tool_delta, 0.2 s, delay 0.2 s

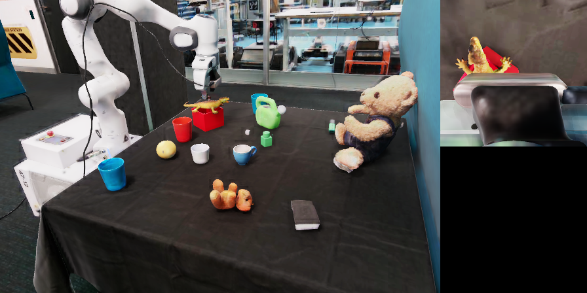R -69 368 1182, -5 100 1, -31 -1 -95, 78. Camera 542, -3 46 89, 100 7 0

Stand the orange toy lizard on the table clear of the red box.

R467455518501506494499
